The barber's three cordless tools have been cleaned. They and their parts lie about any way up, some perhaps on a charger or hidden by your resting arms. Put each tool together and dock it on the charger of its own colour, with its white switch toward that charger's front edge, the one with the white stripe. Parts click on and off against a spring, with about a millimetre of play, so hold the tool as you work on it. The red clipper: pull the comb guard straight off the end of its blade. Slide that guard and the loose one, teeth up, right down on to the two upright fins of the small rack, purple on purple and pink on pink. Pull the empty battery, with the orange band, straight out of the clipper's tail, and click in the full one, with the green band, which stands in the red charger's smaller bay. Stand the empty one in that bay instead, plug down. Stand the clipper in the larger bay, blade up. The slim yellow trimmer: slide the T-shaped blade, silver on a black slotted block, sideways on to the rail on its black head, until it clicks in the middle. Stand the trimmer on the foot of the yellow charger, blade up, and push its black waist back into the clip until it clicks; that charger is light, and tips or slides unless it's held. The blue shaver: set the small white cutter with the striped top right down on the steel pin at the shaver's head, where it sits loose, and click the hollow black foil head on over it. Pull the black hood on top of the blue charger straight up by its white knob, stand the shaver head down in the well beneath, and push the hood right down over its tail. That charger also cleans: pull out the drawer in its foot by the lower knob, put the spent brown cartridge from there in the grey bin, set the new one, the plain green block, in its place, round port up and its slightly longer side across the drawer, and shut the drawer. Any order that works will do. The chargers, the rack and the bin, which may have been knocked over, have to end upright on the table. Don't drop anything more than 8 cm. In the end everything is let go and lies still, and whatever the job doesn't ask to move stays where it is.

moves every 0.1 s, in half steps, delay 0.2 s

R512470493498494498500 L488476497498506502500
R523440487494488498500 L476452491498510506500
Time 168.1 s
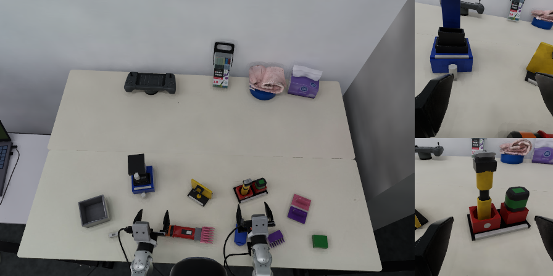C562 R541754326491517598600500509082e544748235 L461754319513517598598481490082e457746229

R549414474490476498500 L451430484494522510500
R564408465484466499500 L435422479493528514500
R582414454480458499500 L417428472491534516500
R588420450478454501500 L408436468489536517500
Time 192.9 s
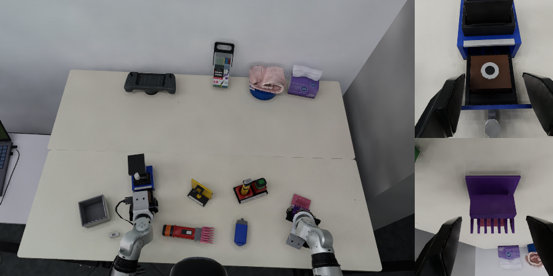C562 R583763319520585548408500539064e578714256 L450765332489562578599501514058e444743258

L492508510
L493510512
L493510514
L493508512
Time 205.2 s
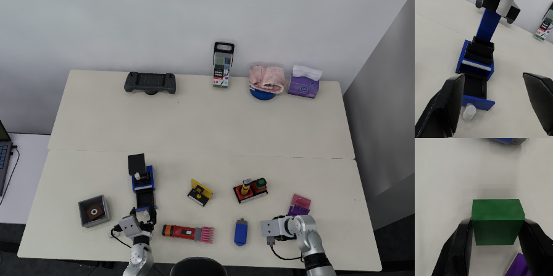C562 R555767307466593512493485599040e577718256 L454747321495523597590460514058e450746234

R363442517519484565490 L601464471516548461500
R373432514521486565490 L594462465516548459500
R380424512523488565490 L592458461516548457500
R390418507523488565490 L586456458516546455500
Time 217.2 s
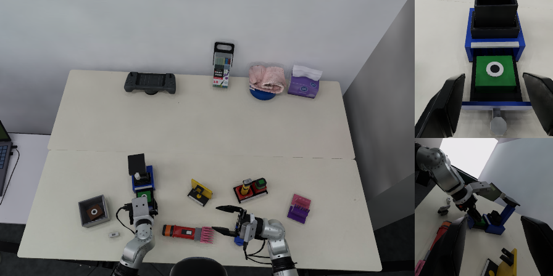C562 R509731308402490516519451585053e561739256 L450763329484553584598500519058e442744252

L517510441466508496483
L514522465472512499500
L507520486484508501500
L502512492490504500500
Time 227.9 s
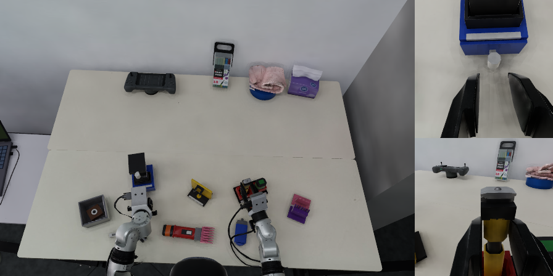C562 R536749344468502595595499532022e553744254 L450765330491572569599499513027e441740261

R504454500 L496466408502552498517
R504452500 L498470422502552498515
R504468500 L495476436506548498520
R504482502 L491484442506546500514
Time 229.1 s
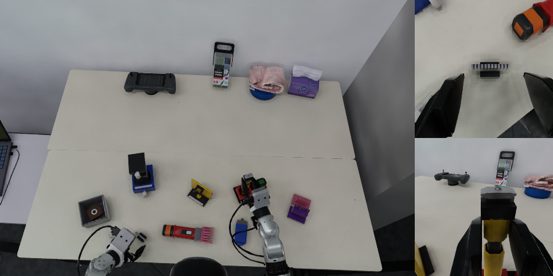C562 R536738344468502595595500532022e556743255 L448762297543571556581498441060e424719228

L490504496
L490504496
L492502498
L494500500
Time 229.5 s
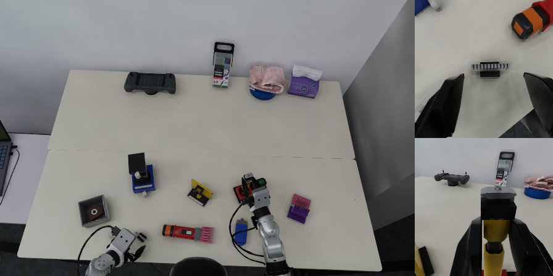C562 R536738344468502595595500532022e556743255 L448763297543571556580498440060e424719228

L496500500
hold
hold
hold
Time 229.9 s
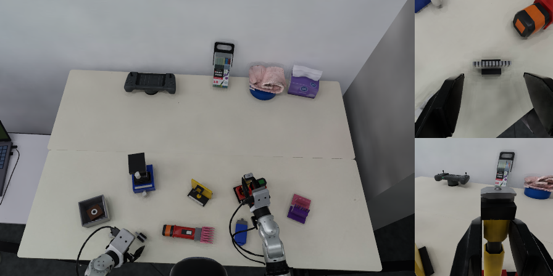C562 R536738344468502595595500532022e556743255 L448763297542571556581498441060e424719228

hold
L504508508
L509516514
L511518511498500502500
L508518508
L508518506
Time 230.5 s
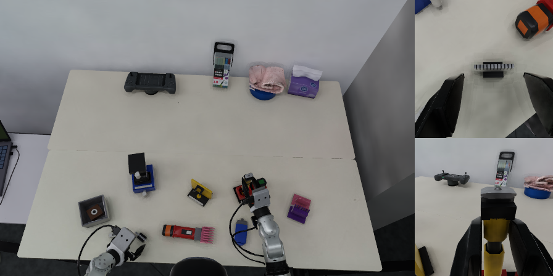C562 R536738344468502595595500532022e556743255 L448764298542571556581499441060e424720230

L508518508
L508514506
L508512506
L508512506
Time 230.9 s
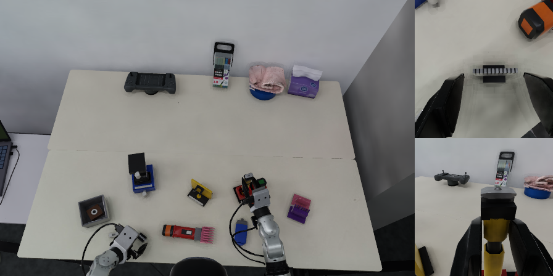C562 R536738344468502595595500532022e556743255 L449767300541572555581499441060e424722232

L508514508
L508512506
L506508504
L504504500
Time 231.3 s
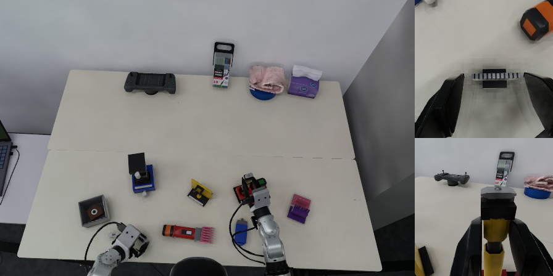C562 R536738344468502595595500532022e556743255 L450769301541572555581499441060e424723233

L504502500500500500460
L504500502502500498460
L504500500500500498460
L504500500500502498460
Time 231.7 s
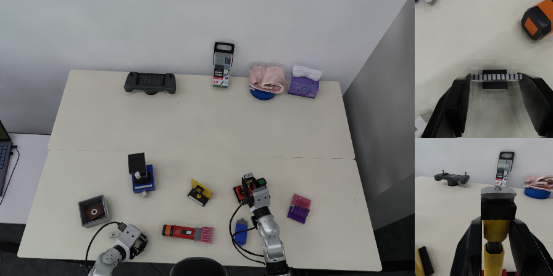C562 R536738344468502595595500532022e556743255 L450769301541572555581499441046e424724234

L502500500500502500460
L502500500500500500460
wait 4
R490486490500488492490 L500484500
R481472479501476484490 L500468500
R466470468503462478490 L522444503506512498490
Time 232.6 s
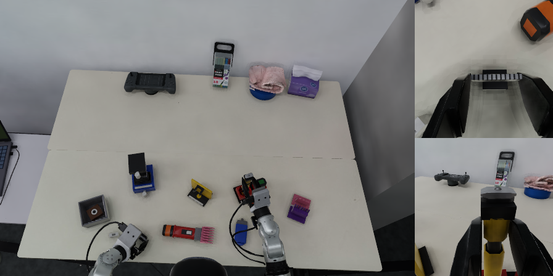C562 R536738344468503595595499532022e557742255 L451769301542572555581499441045e424724234

R460476462503456476490 L544432504514526493490
R458492458503452472490 L570430501520540491490
R454502454503450472490 L584432498523548489490
R454510454503450472490 L594436497527554489490
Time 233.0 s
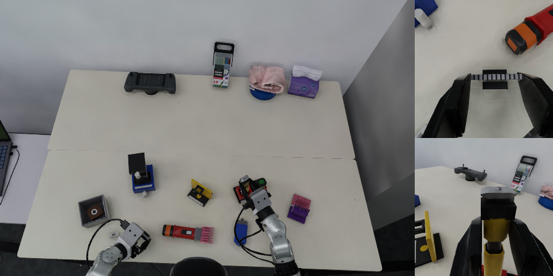C562 R531734339449508586584486552022e563738255 L455760301548570554574500433045e423721235

R458514458503452470490 L596444497527556487490
R462520460502454468490 L596454495525556489490
R466524458502454468490 L594460493523556489490
R466528458503454470490 L594466493523554489490
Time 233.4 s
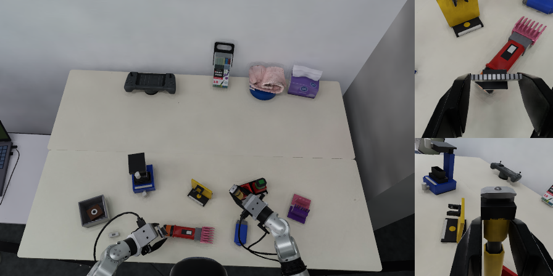C562 R523735331427517566561473574022e568734256 L472749301569557545550507414045e422721240

R468528460503454470490 L592470496523554489490
R474522467503462474490 L592472500521554489490
R481518473501470478490 L592472502522554491490
R491512484501484486490 L593470509522554491490
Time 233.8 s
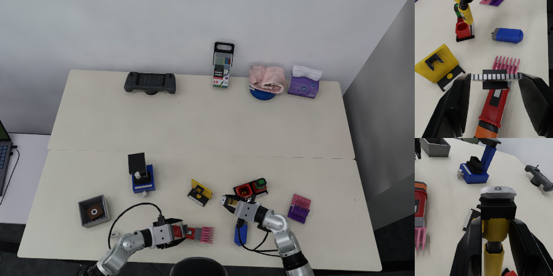C562 R515738322414531541528462588022e569730259 L491741301587544524515522404045e425725254

R500508494500494492490 L591470518522552493490
R504506500 L575472526518542493490
R504502502 L559476529514534495490
R504502504 L529486523508518498490
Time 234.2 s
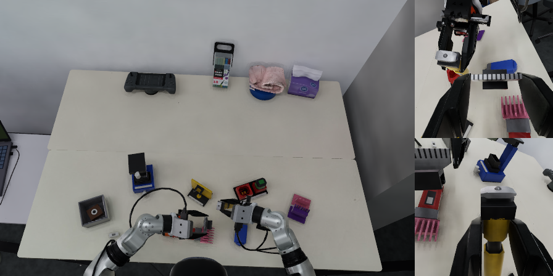C562 R514740320413536534520461590022e569729261 L506734304593537503489534407045e432729268

R504500504 L511492511504508500490
R504500504 L500496504
R504500504 L502492504
R504500502 L502490504
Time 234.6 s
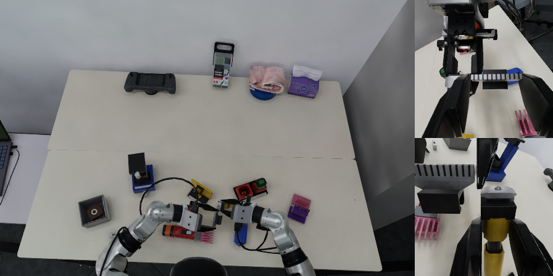C562 R514740320413537534519461590022e569729261 L511733306593536494479538410045e438729276

L502490504
L502492502
L502494502
L502496502
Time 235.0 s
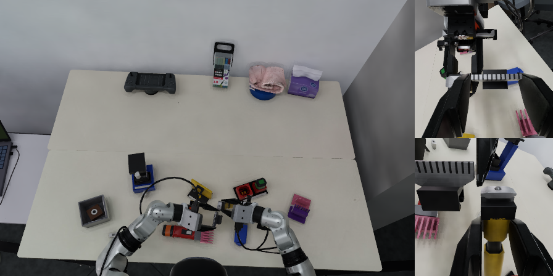C562 R514740320414537535519461590022e570729261 L511733307593537494479538410045e438728276

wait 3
L498496504502498500490
L498494508502498502490
L497492512504498504490
L497494514
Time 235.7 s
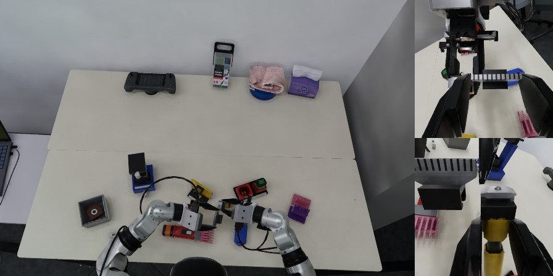C562 R514740320414537535520461590022e570729261 L511732307593536494479540411045e439728277

L497498516
L499498516
L501496514
L501494514
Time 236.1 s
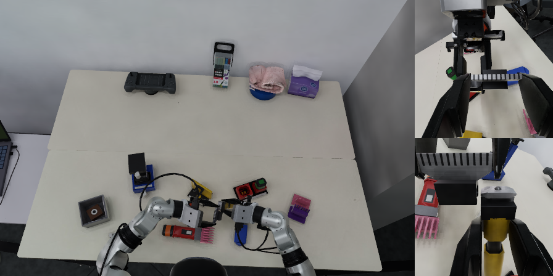C562 R514740320414537535519461590022e570729261 L511730310593538495479540411045e439727278

L500498510
L500500506
hold
hold
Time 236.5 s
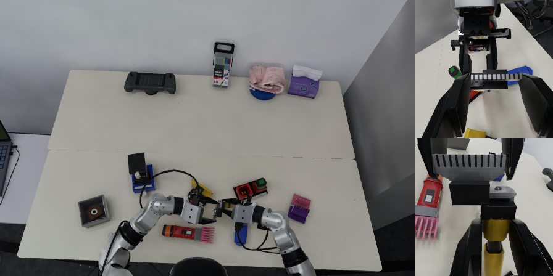C562 R514739320414537535520460590022e570729261 L511730311592538495479540411045e440726279

hold
L502496508
L503494512
L503494514
L503492514500498502490
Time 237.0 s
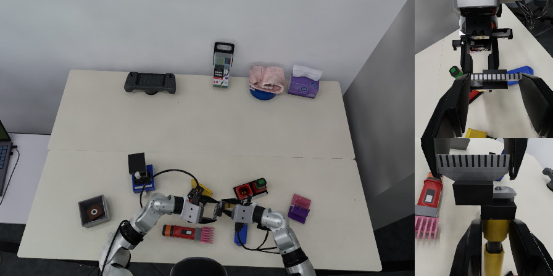C562 R514740320414537535520460590022e570729261 L512729312592538495479540411045e440726280

L505492518
L505490518
L503494514502496500490
L500496506
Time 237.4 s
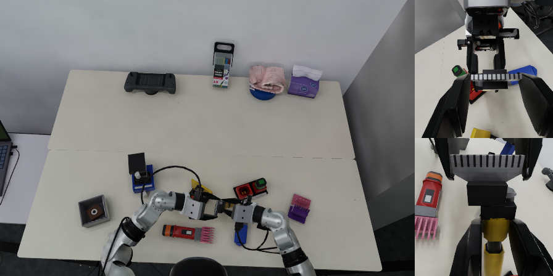C562 R514739321414536535520460590022e570729261 L512728314592539496479540411045e442725281

L500498504
hold
hold
L500498500500500500516
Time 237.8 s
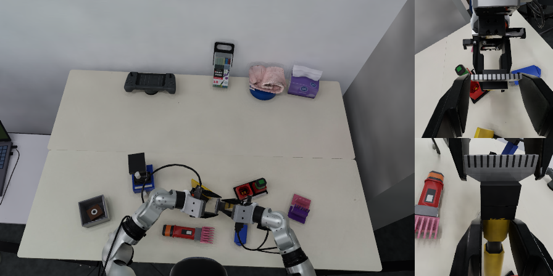C562 R514740320414537535519461590022e570729261 L513728315592539497480540410045e442725282

L500500500500500500516
L500498500500500500513
hold
hold
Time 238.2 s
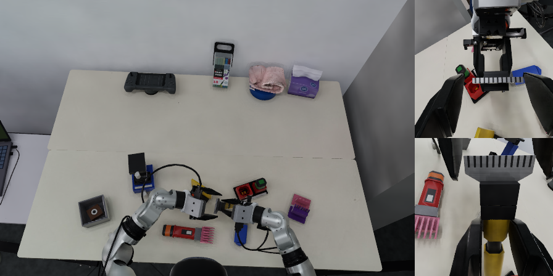C562 R514740320414537535519461590022e570729261 L513728315592539497480540411060e442725282

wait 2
L484494501
L470488499
L464486498
L468488496
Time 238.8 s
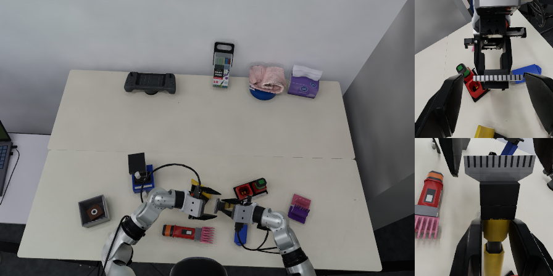C562 R514740320414537535519461590022e570729261 L511727316592539498481540411060e442724282

R494490492492500510490 L466496492488502495500
R489478483487498519490 L461506486478504491500
R482460467477496531490 L469522479465506486491
R478444459474492537490 L479530475459506482491
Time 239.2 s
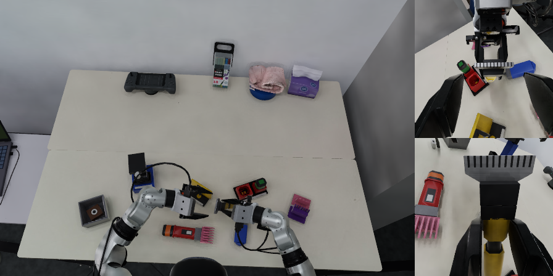C562 R514740320413535534521465591022e570729260 L504726315593537495481536409060e438724279

R478440451470488540490 L499536472455504478480
R479438447470486540490 L511536469457504478485
R484448451476486533490 L523530473465504482492
R488458459481486525490 L531528476471504487500
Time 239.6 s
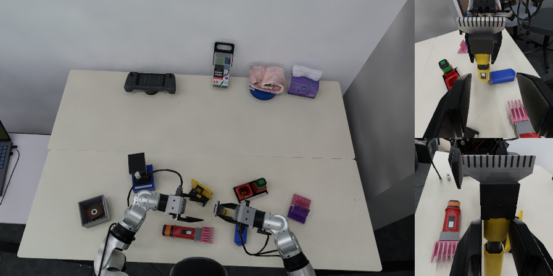C562 R511731312405521525522485596022e570730258 L502731311596523485481515403037e438728276

R493472474489490515490 L523520485484502493500
R497484486494494508490 L510514492490500498500
R498492492 L502510494
R500494496 L502508494
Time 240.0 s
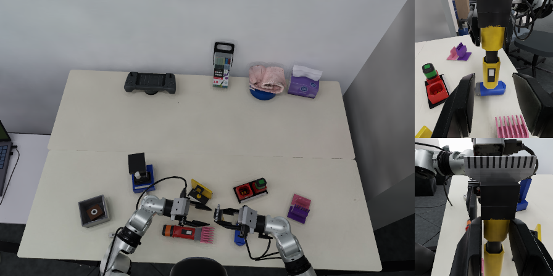C562 R510726308403513519519496598022e571730257 L506734308597516482481506402037e440731275

R500494496 L502506494
R500494496 L502506494
R500496498 L502504496
L500502498
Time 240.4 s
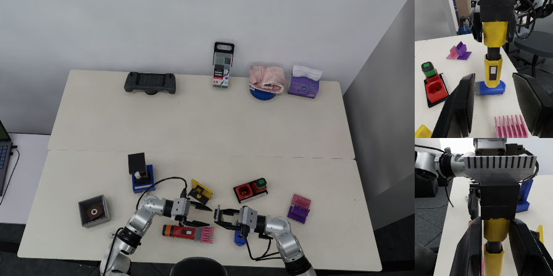C562 R510726308402512519518496598022e571730257 L506734308597516482481505402037e440731275

hold
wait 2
L512506497
L522510497502500502500
L520510497
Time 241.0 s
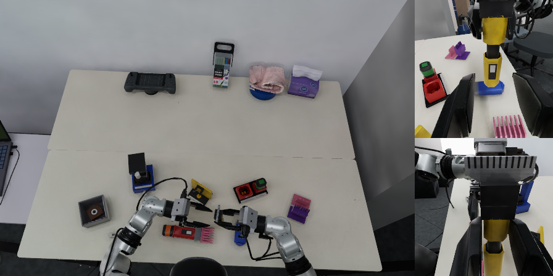C562 R510726307402512518518496598022e571730257 L506735308597516481481504402037e440732275

L518508497
L518504499
L520504499
L514502499
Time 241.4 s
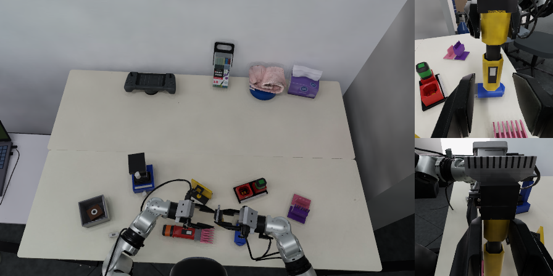C562 R510726307402511518518496598022e571730257 L510736307597516481481504402037e442733275

L514500499
L516500499
L518500499
L514500499
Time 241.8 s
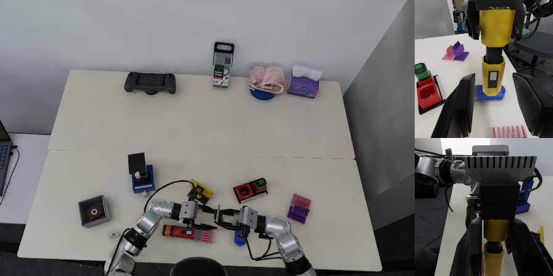C562 R510726307402511518518496598022e571730257 L513737307597516482481503402037e443733275

L508498502
L504498502
L504496502502500502464
L504496500502500500464
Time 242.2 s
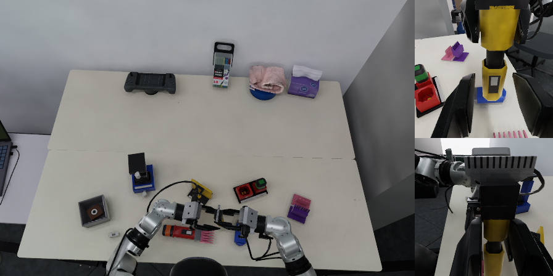C562 R510726307402511518518496598022e571730257 L514737306597517482481503402037e444734275

L504496500502500500479
L502498500502502500480
L502498498502502500480
hold
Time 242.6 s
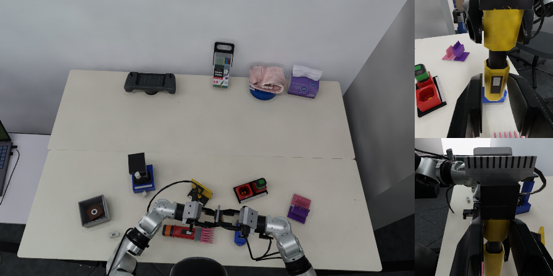C562 R510726307402511518517496598022e571730257 L514737307597517482481503402022e444734276

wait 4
R498500498500500500515
R498500500500500500515
R498500498500500500512
L496502506
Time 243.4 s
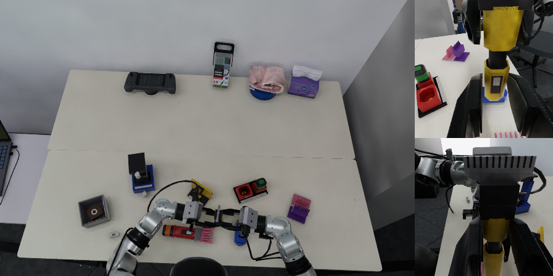C562 R510725307402511518518496598034e571730257 L515737306597517481480505402022e444733276

L496502506
L496502504
hold
R516500497
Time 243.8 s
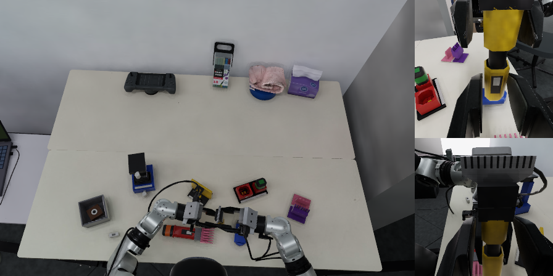C562 R509725307402511518518496598035e571730256 L515737306597517481480504402022e444734276

R532498494
R542492494
R540488498
R543510514500510500500 L487494511498484498490
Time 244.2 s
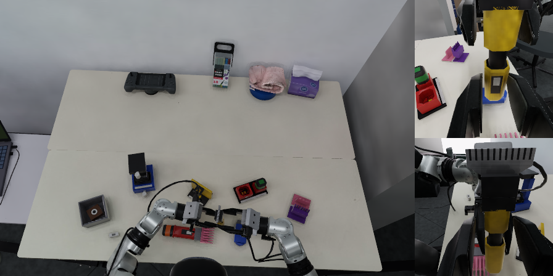C562 R512726306402512518517497598035e572729255 L514737306597517481480504402022e444733276

R550530530498518496500 L475488519496468498490
R539562552496530492500 L463490528494452496490
R523584569495536486500 L459494530496446496490
R498596576493538486489 L456508532496440496490
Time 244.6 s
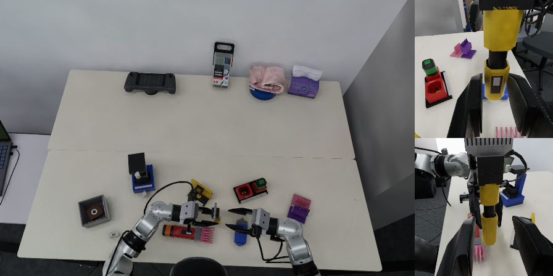C562 R520730310404513525526498597035e572730253 L510737309598517497497502400022e440734271

R482598579493538484489 L454514534498438498490
R466592578493534486491 L456524538498438500490
R458588578493530486500 L456530540498438502490
R461572564495520488500 L458542542496438506490
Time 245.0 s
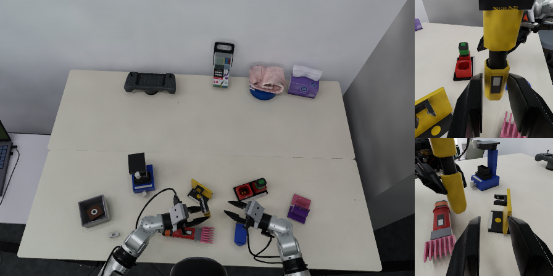C562 R517746323413520546547501588024e565735257 L502740315593516533534498406022e437737261

R466558550495514488500 L458550544496438508490
R481534527498506492500 L464568550496440510490
R493516512500502494500 L466584552494440510490
R498504502 L478588545494454510490
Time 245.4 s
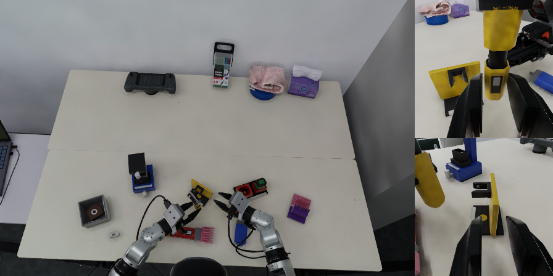C562 R511755332419525553555502583022e559739262 L496747322576520561563497422022e438741255

R496498500 L488580539496466510490
R494496500 L497552520498484508490
R494496500 L504524506500494504490
R496496500 L506506498
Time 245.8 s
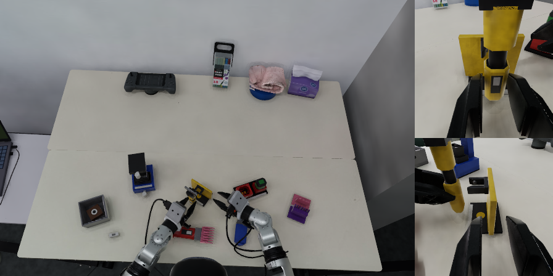C562 R511757333420527554556502583022e558739263 L492761331555526580583498444022e446745254

R496496502 L508502496
L510502496
L510500496
L508502496
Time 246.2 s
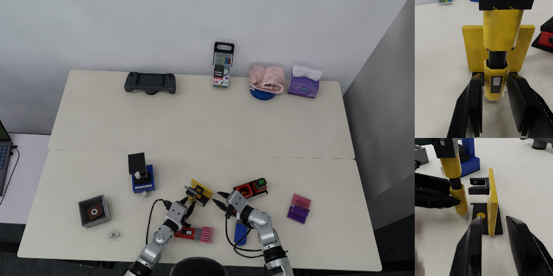C562 R511756333420527554556500583022e558739263 L492762331554526580583499445022e447745254

L504500498
hold
hold
hold
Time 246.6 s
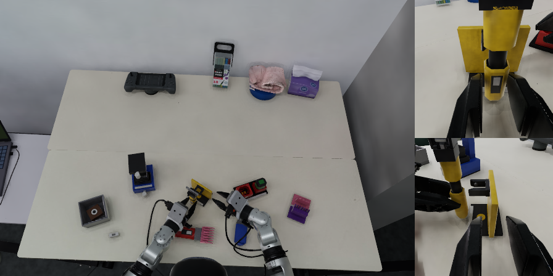C562 R511756333420526554556500583022e557739264 L492762330554526580583499444022e447746254

R490504506
R483506515
R485508513
R490510510
R488508509
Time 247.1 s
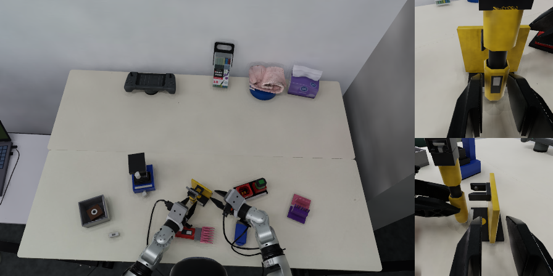C562 R508756335419526553555500583022e556739265 L493762330554526580583499444022e447746254

R487506511
R490506508
R492508506
R488506507
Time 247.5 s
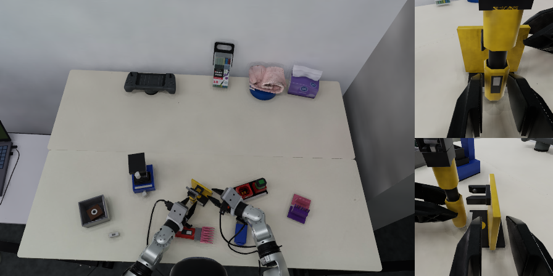C562 R506757336420526553556500583022e554739267 L493762330554526580583499444022e447746254

R488506509
R490506508
R496504504
hold
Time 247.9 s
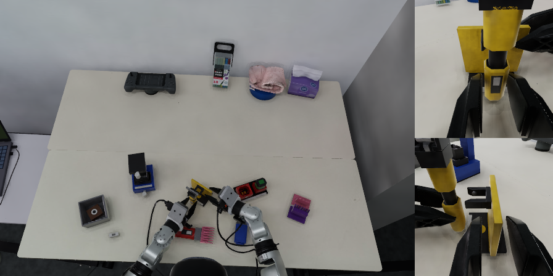C562 R504758338420526554556500583022e552739268 L493762330554526580583499444022e447746254

R500500500502500498478
R500500500502500498478
R500500500500500498491
R500500500500500500493
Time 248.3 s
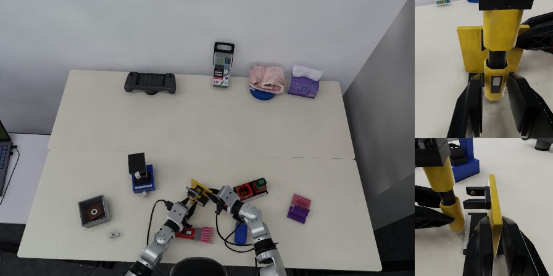C562 R504759338420527554556500583008e552739269 L493762330554526580583499444022e447746254

R500500500500500500493
R500500500500500500493
hold
hold
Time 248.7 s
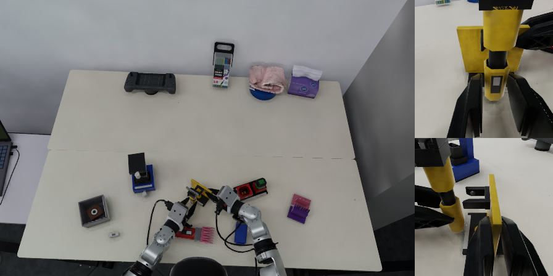C562 R504759338420527554556500583008e552739269 L493762330554526580583499444022e447746254

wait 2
L502502504
L504504510
L507506514500502498490
L507508514
L509506514
L509504514
L509502514
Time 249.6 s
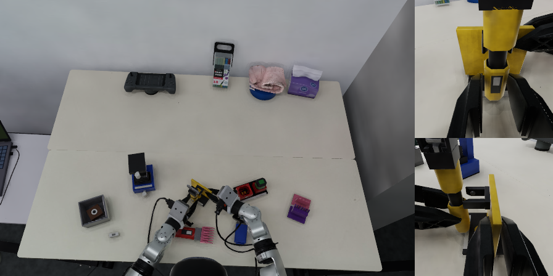C562 R504759338420527554556500583008e552739269 L493763333555525580583498444022e448746256

L509500514
L511500515
L511500515
L507502512
